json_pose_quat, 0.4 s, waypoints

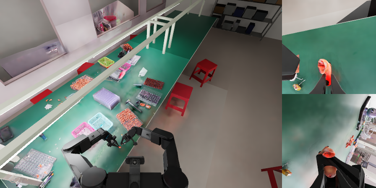R 355 137 59, -54 68 -50, -51 21 84, 13. L 336 171 30, -38 -70 -60, -78 59 -20, 6. Camera -76 -22 1215, 66 -1 -75, 1 -100 1
{"right": {"position": [0.355, 0.137, 0.059], "rotation": [0.102, 0.394, -0.770, -0.492], "gripper": 0.013}, "left": {"position": [0.336, 0.171, 0.030], "rotation": [0.353, 0.356, -0.820, 0.275], "gripper": 0.006}}

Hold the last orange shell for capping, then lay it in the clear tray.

{"right": {"position": [0.353, 0.145, 0.056], "rotation": [0.104, 0.393, -0.769, -0.493], "gripper": 0.009}, "left": {"gripper": 0.000}}
